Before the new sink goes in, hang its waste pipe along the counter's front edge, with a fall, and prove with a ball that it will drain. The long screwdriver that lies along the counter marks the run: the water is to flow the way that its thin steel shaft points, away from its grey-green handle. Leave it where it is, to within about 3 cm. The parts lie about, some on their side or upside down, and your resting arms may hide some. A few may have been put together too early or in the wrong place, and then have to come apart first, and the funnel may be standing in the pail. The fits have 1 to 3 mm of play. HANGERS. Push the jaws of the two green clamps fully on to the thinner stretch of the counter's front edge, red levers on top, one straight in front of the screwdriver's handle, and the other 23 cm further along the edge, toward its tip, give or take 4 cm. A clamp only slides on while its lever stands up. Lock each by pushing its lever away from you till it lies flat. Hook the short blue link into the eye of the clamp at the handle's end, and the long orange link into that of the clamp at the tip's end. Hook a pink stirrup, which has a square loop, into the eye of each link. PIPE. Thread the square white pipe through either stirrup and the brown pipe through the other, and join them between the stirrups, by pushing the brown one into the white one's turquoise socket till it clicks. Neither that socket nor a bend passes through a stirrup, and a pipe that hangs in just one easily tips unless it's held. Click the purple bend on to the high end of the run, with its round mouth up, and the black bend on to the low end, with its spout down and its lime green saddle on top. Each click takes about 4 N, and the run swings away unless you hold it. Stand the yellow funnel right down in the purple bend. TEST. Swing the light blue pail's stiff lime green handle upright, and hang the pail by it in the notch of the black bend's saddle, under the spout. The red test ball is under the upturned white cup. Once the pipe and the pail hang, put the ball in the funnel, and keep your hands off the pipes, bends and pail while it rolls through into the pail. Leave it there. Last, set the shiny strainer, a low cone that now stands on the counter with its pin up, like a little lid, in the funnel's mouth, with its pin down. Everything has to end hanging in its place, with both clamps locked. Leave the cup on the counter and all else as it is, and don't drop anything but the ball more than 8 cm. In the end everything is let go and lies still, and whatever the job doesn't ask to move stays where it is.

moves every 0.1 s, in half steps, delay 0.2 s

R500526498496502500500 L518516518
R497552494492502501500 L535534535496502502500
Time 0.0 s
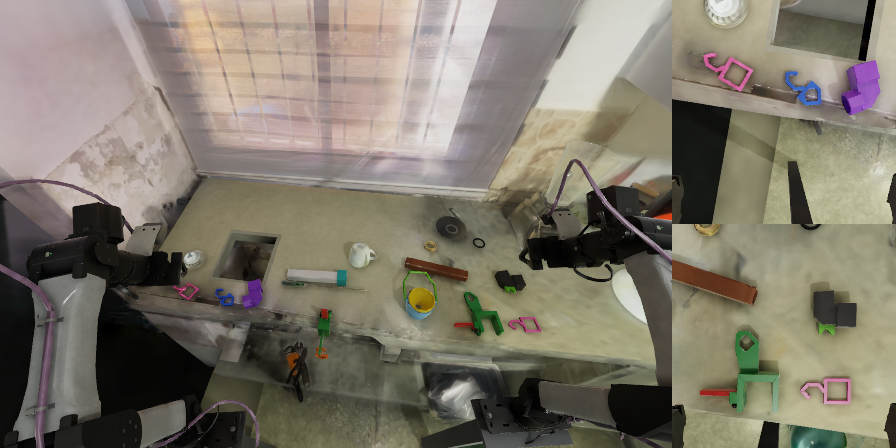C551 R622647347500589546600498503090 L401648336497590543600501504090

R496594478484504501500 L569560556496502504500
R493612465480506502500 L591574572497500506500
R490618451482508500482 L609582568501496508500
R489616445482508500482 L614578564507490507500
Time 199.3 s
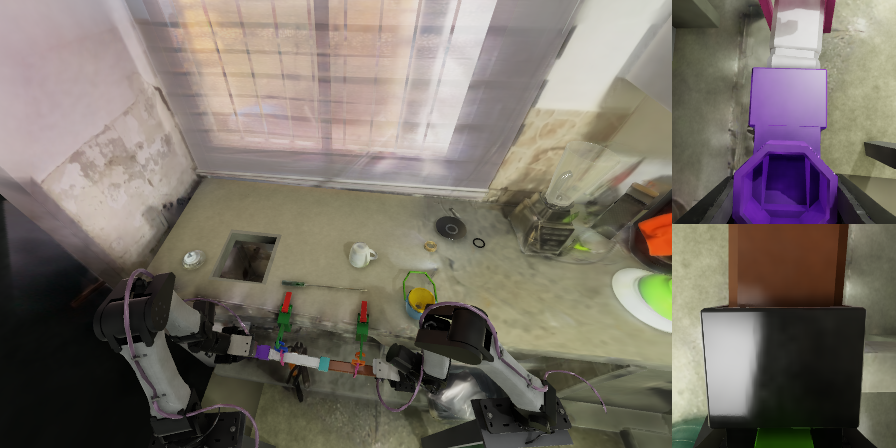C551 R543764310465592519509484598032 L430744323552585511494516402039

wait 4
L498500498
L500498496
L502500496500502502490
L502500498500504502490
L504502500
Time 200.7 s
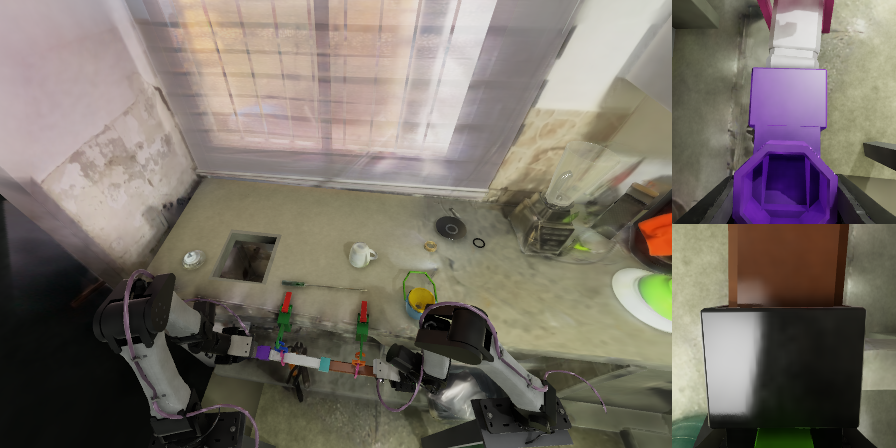C551 R543764309466592518509484598032 L431744322552585511494516401039

R496498502 L508504503500506502490
R496498502 L508504501498506502490
R496498502 L506502499
R496498502 L504502502
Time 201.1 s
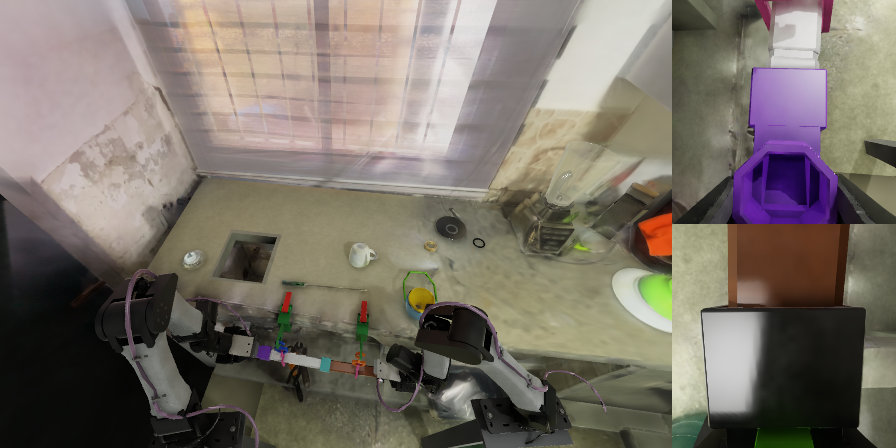C551 R543764309467593518509484598032 L432744322551585510491516402039

R496498502 L504502500
R496498502 L504502500
R496498502 L504502498
R496498502 L504502498
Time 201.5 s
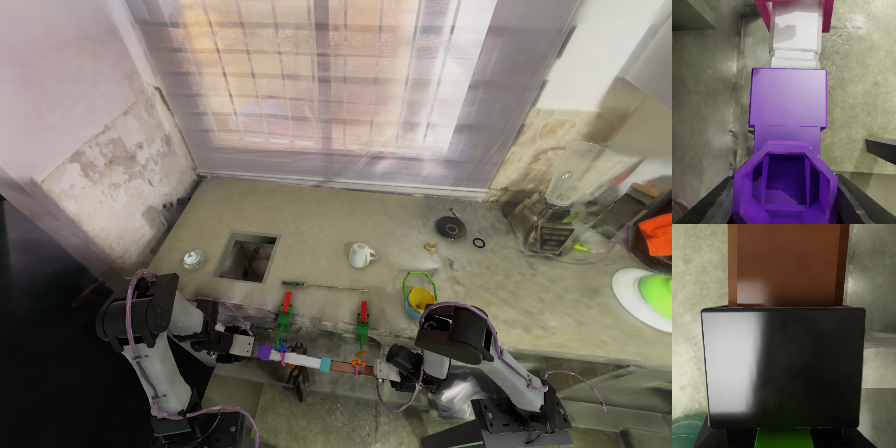C551 R543764309467592518509484598032 L432744323551586510491517402039

R496498500 L504502496
R496498500 L504502496
R496498500 L502502496
R496498500 L502502496
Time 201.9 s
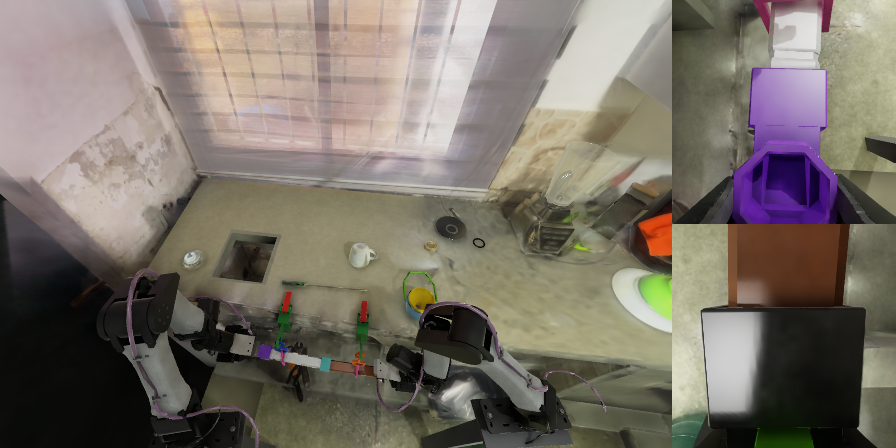C551 R544764309467592518510484598032 L432744323550586509490516402039

R496498500 L502502496
R496498500
hold
hold
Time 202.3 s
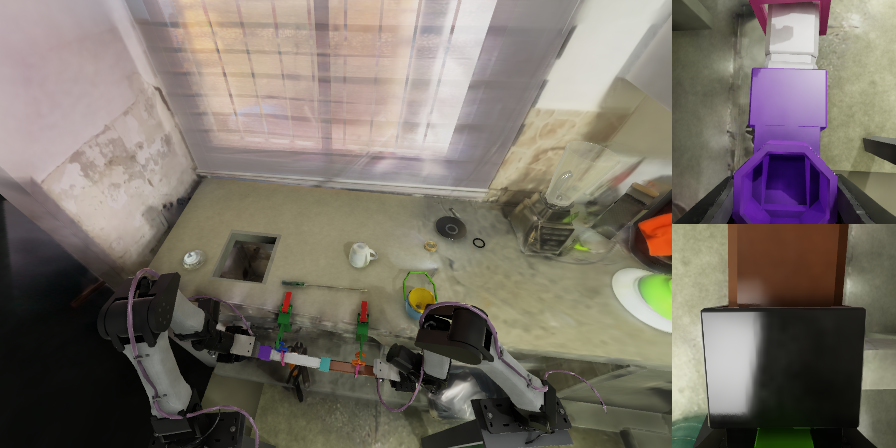C551 R543763310465592519510483598032 L432745323551586508490515402039

R504502498
R504502498
R504502498
R504502498
R504502498
R504502498
R504502498
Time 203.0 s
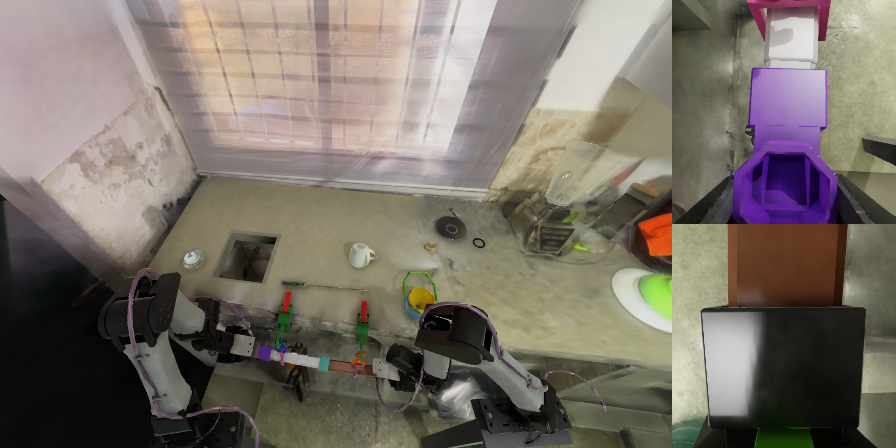C551 R542763310465592519510483598032 L432745323551586508490515402039

hold
hold
hold
R500500500 L506502499499504494490
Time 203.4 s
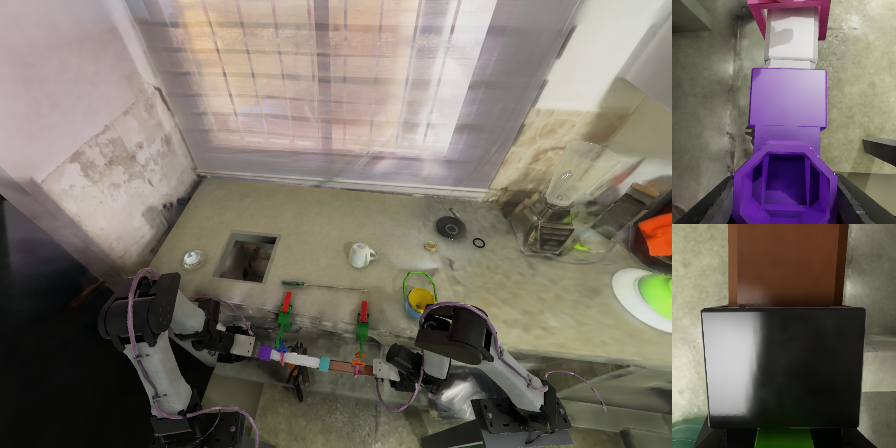C551 R543764310465592519510484598032 L433745323551586508490515402039

R498498502500500502490 L514504499497508488490
R492496503 L520504498495508488490
R486494505503500506490 L522500498497506490490
R483492508503500508490 L522496494499502494490
R477488508505500510490 L524496494499502494490
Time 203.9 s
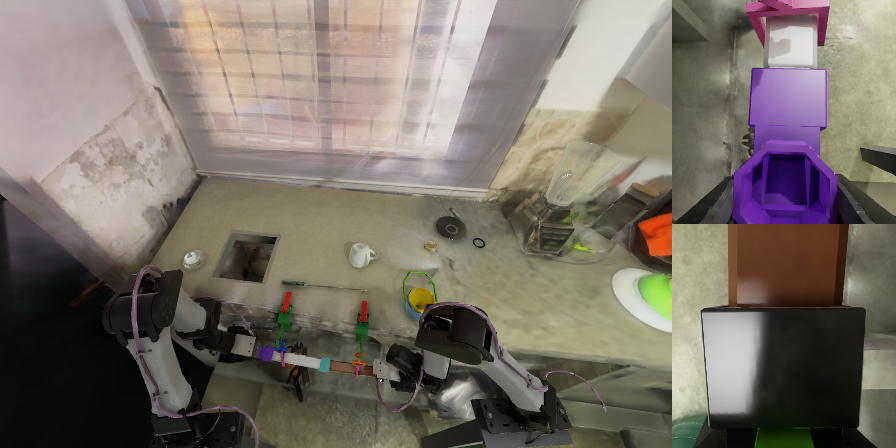C551 R543764309466592518509484598032 L434746322555584505488514402039

R465482513505500514490 L525496490497502494490
R453476518508498519490 L527496489497502492490
R440470522508498523490 L529494485495502490490
R428462525511498529490 L526492482493500489490
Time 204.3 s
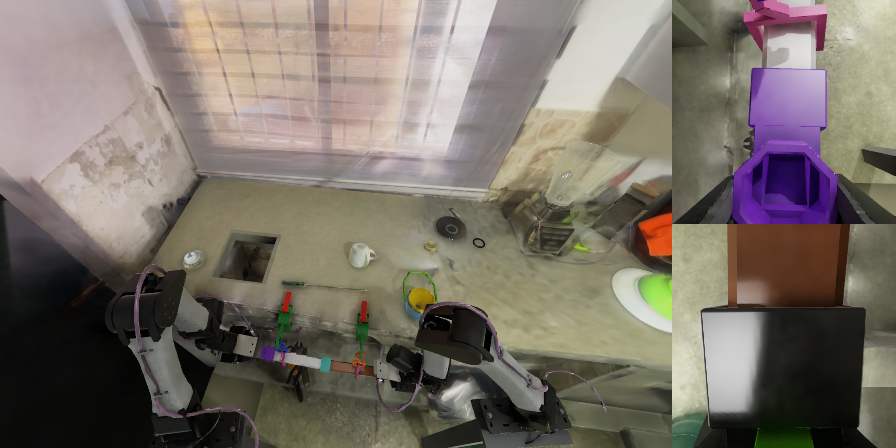C551 R544764309467593518510484598032 L436746322555584505486515402039

R426462527511498529490 L524492482493500489490
R424462527511498529490 L522492482493500489490
R426462527511498529490 L523492484495500488490
R428462525511498529490 L521492484495500488490
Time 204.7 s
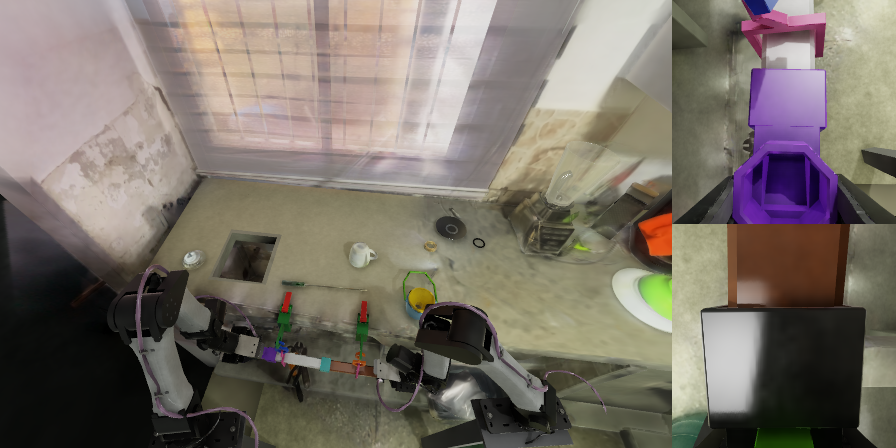C551 R543764309467592518510484598032 L437746322555584504486514402039

R434464522511498527490 L521492486495500488490
R434464522511498527490 L521492486495500488490
R434464524511498527490 L519492486495500488490
R436464524511498527490 L519492486495502488490
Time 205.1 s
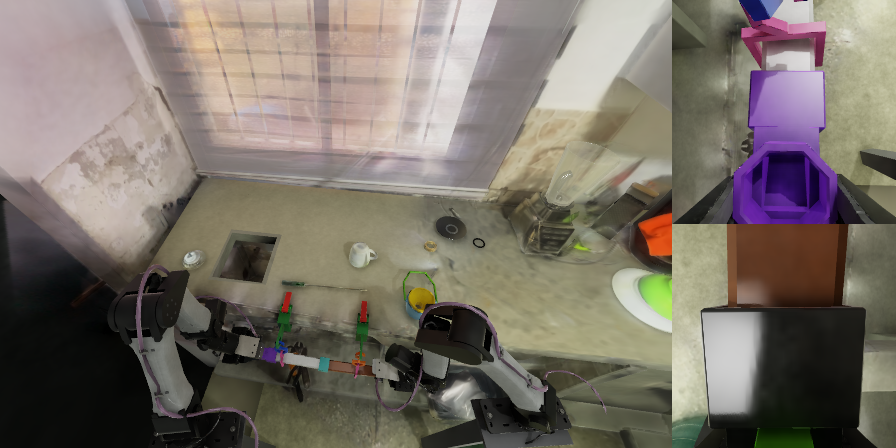C551 R542764310466592518509484598032 L437746322555583504487514402039

R436464524511498527490 L519492488497502488490
R436464524511498527490 L519492488497502488490
R457474516508498519490 L510494497499500494490
R479486510505500512490 L501498506502498498490
R492492505503500506490 L501498506
R506500499500500500490 L500498504
R498494502498500502490 L503496506498500498490
R490490505494500505490 L505494506494500497490
R490488505490500505490 L505492508490500497490
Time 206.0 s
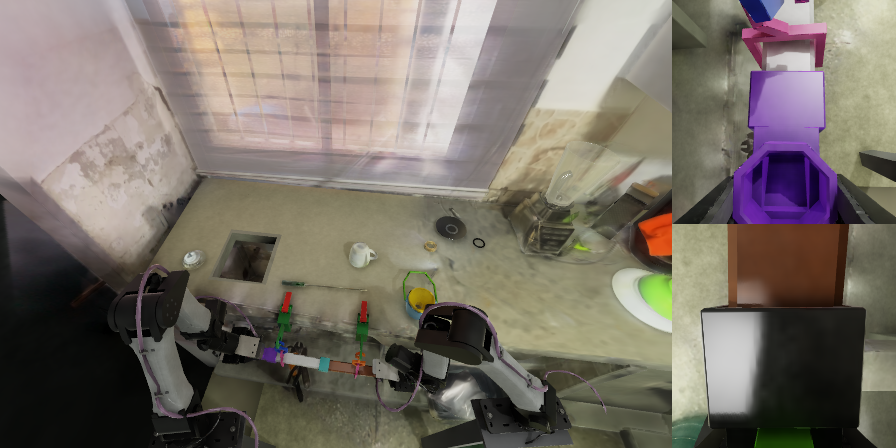C551 R543764309466592518509484598032 L437746321555583504487514402039

R490486505488500503490 L503492512488500499490
R488486505488498503490 L505490510486498499490
R490488503488498503490 L505492506484498499490
R488490503490496503490 L502496500486498499490
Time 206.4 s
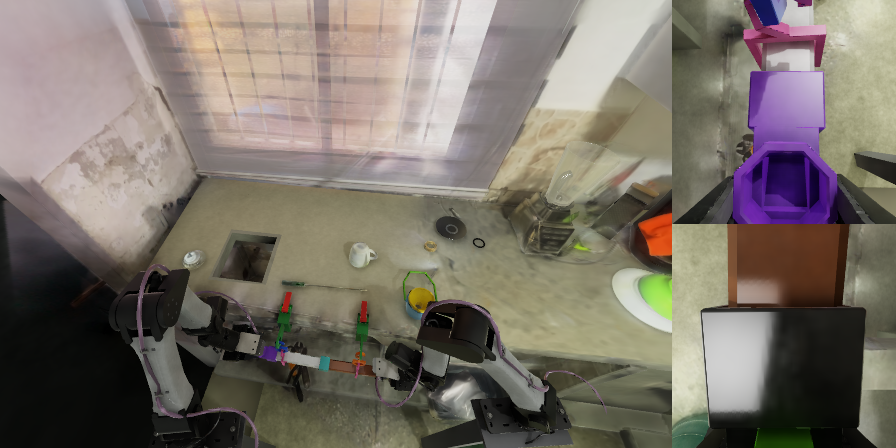C551 R543763309467593515510488599032 L437745323556583501487511401039

R486492503494496505490 L500500496490498499490
R490496503 L498504496492498501490
R492498503498498504490 L498504498
R494502505 L496506502
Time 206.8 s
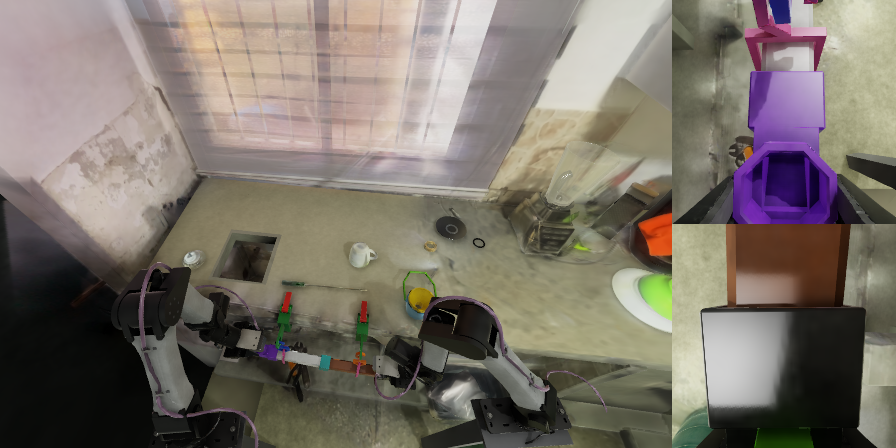C551 R543763309468594510510493599032 L438745323556583498486506401039

R498504504500498502490 L494506505
R498504504 L494504505
R496504504 L494502503
R498504504 L494500503
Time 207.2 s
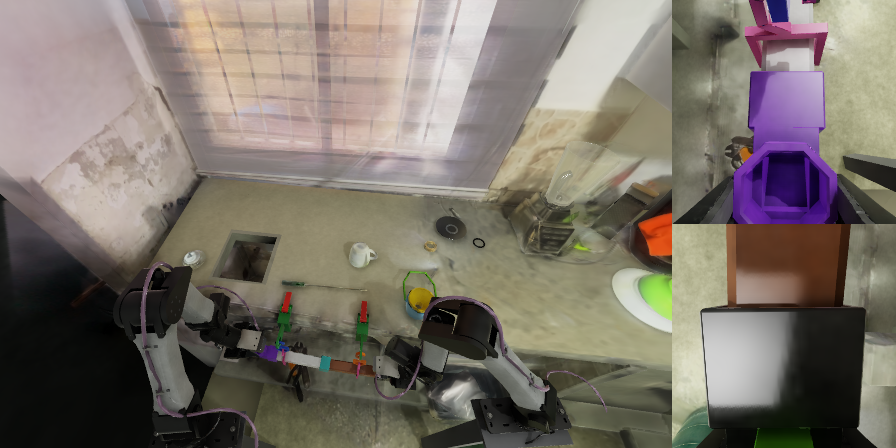C551 R543763309468594509510494599032 L438746323556583497487505401039

R498504504 L494500503
R498504504 L496500502
R498504504 L496500502
R496504504
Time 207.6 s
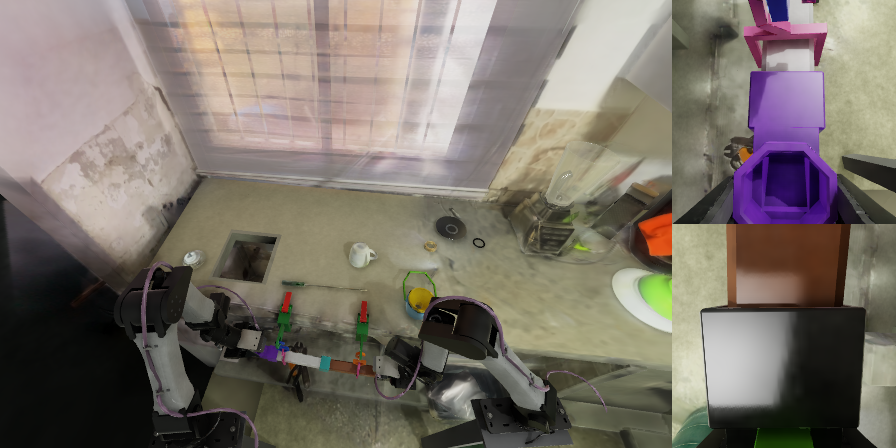C551 R543763309468594509510494599032 L438746323556583496487505401039

R498504502
R498504500
hold
hold
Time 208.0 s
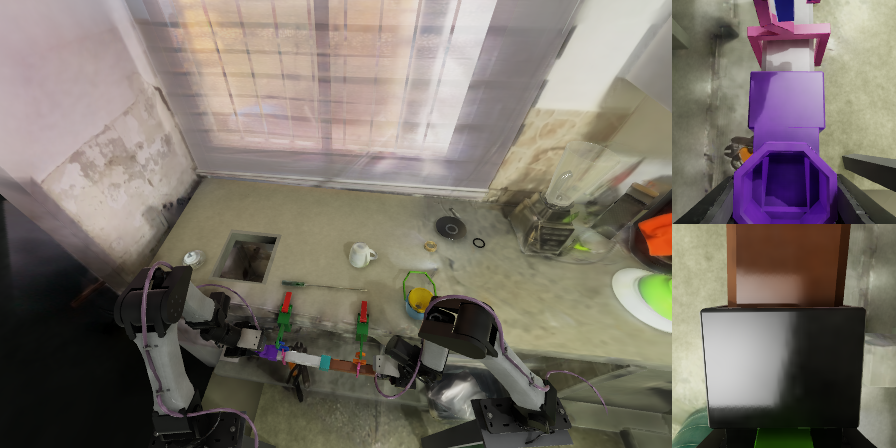C551 R543764310468594509510494599032 L438745324556583496487505401039

hold
hold
hold
R498500500500500500520 L498502498500500502520
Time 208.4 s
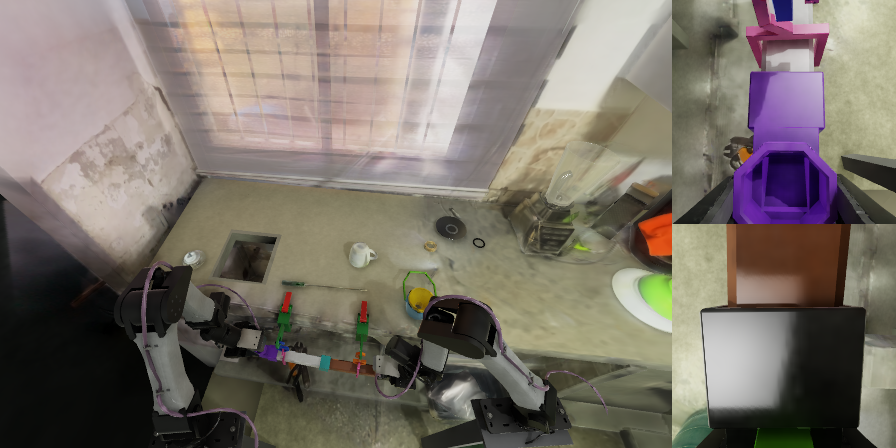C551 R543764309467594509510494599032 L438746324556583496487504401039

R500500500500500500520 L500502498500500502520
R506502497498502498514 L498502502502500502514
R525508488495504490500 L494504503
R531512485493504487500 L494504503505500506500
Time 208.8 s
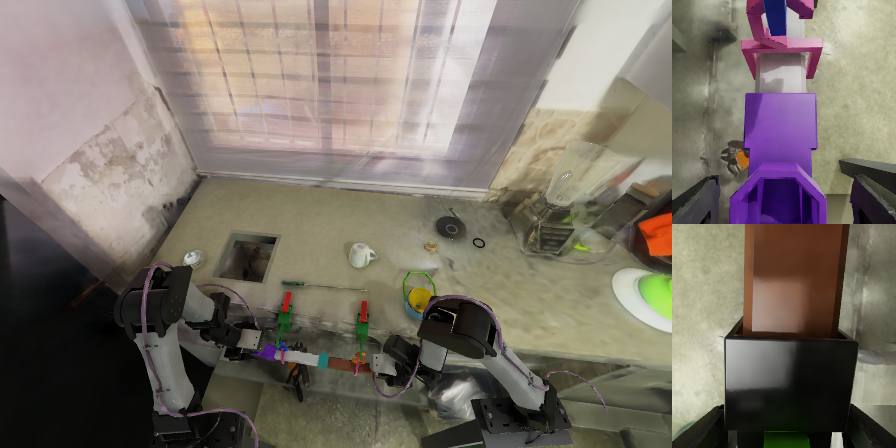C551 R539763311463592511508491599050 L438745323557582495487503401057

R531510485493504489500 L494504503505500506500
R527510488495504490500 L495504507505500506500
R519506492497504492500 L493502511505500506500
R516480497498504496500 L479482512505500506500
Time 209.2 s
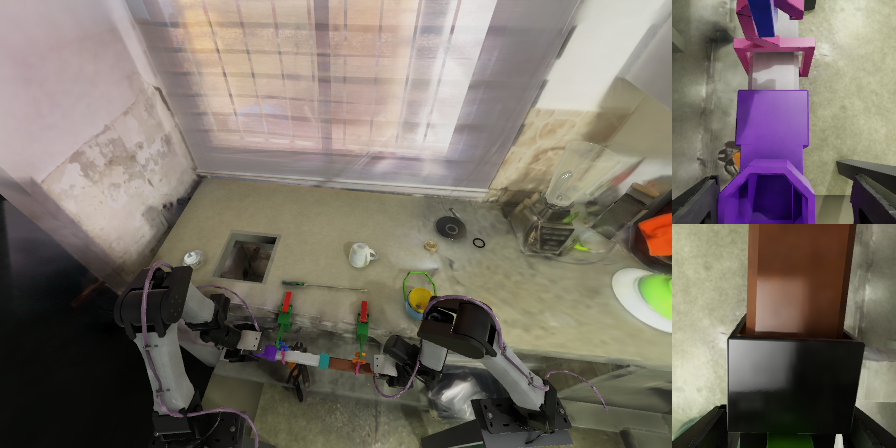C551 R541763310465593509507493599050 L438745322557582495487503401057

R516454499 L467460511
R520424498 L455438510
R512404503502504504500 L450426507
R521396492498510502500 L467424489498502500500
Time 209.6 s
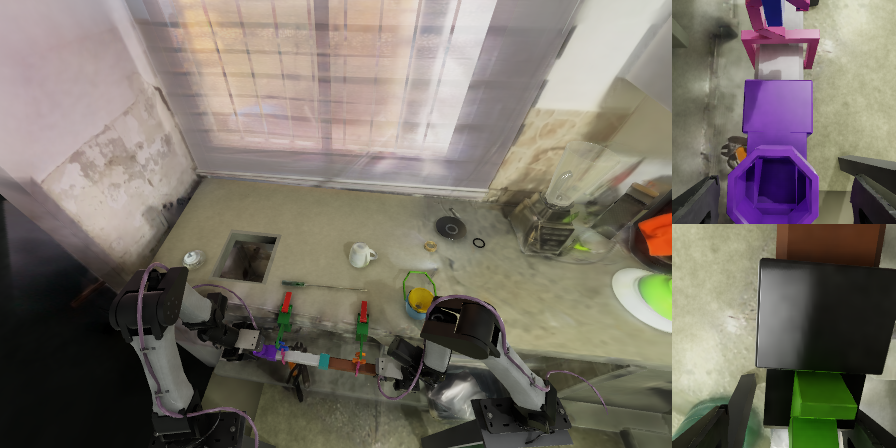C551 R546761307469595507508495600050 L436743323556583497489504401057

R540396474490516497500 L483424471496502498500
R571390459481530488500 L520408460492498499507
R592386451476540480500 L548392457488494497507
R604378472479556470500 L586386472480492498511
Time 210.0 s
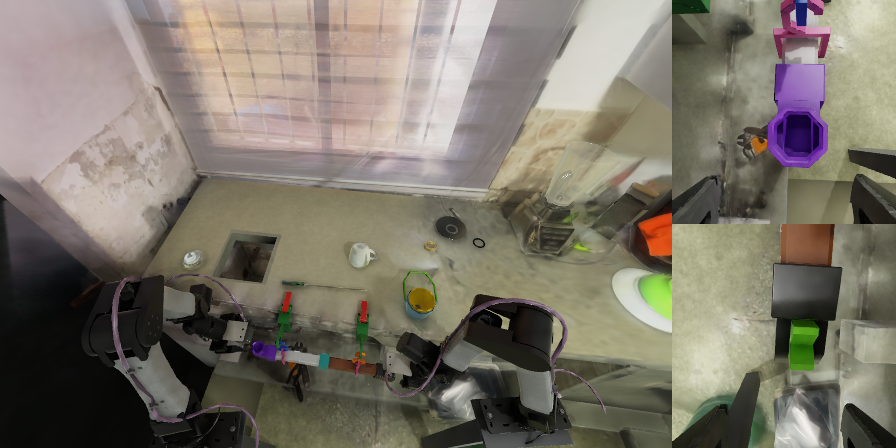C551 R550744305468594508512496599050 L431731326555583502491509401059

R614378492482568459500 L615390488474490496508
R608380534490574453492 L629404510470486499509
R596378566497576450492 L633410530472480501505
R585380591502572454491 L638420540476478502507
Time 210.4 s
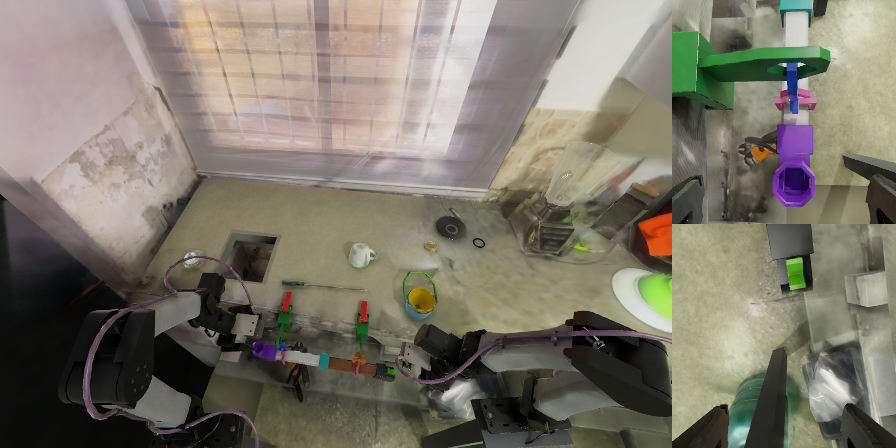C551 R560724303477597508536501593049 L444714324555584499488506401072

R581384601502568456495 L641432543478478502505
R584398611499568462493 L640450541482478504506
R585412615495566464495 L642460541486476503500
R595430616488570473494 L646464541492476501506
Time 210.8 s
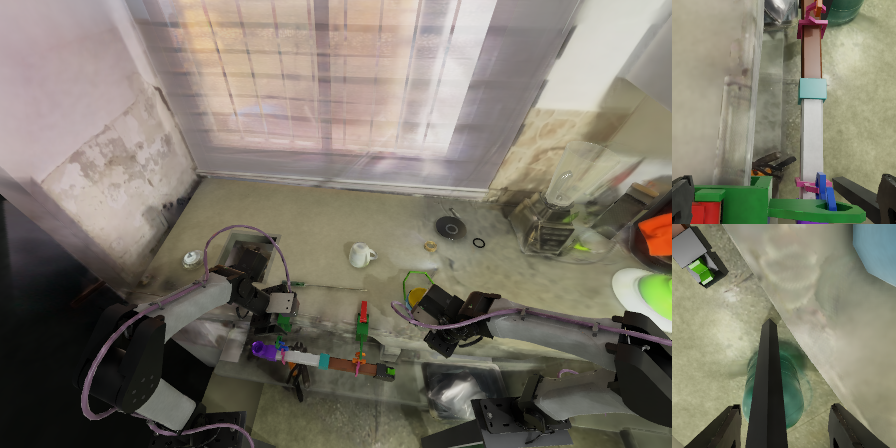C551 R569702324499599514571491570037 L472700331556583493492498400082

R599440618482572480500 L653466544498476498500
R610456604475578492500 L657470546503476494500
R615470590472580501500 L663470547507476489500
R603480555471574511500 L667472545509476483500
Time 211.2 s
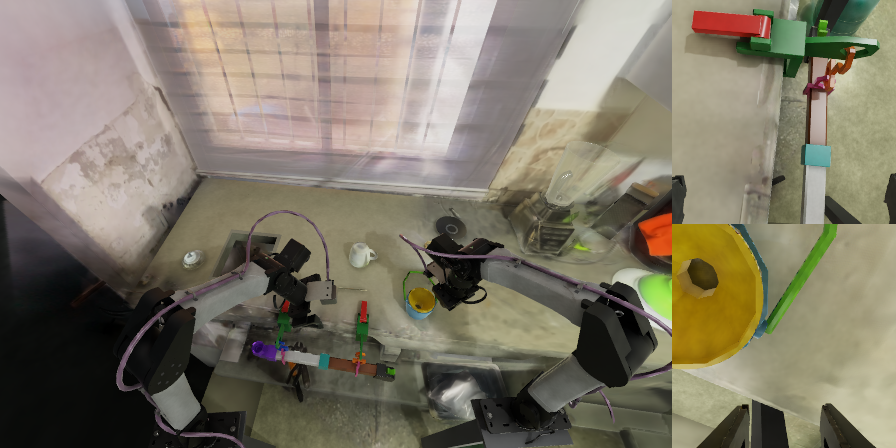C551 R583693347512599506592487537031 L496696334555583493498493400087

R587484532471566517500 L671472545510476479500
R557486509476550518500 L675474544512474473500
R538486501481538516500 L677476544513474471500
R516488495487522511500 L665478545515474467500
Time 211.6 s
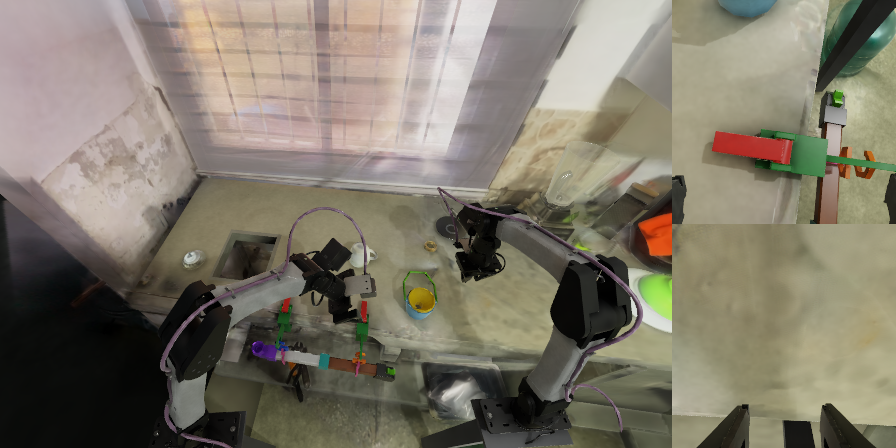C551 R601691358505599491600495500031 L522694337561579498505494400087

R503490494491512507500 L653480546515476467500
R500492496494506505500 L619482545513478471500
R500494498 L595484546514482475500
R502494500 L560480537512486481500
